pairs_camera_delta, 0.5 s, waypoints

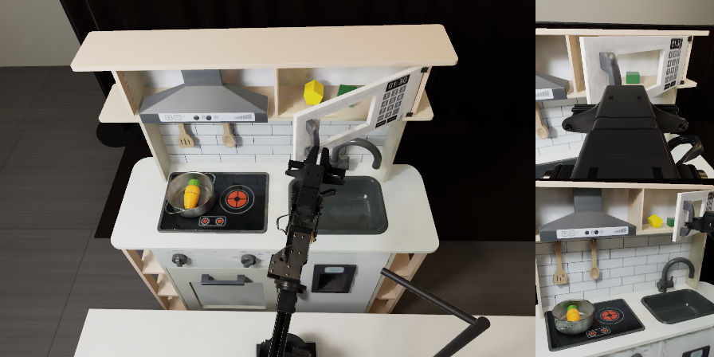R 91 -41 677, 26 -79 56, 97 18 -19, 6. Camera 831, -4 -62 -79

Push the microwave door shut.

position x=-37 y=-57 z=+39 rotation rx=-5.3 ry=-5.7 rz=-5.8 grip=-1
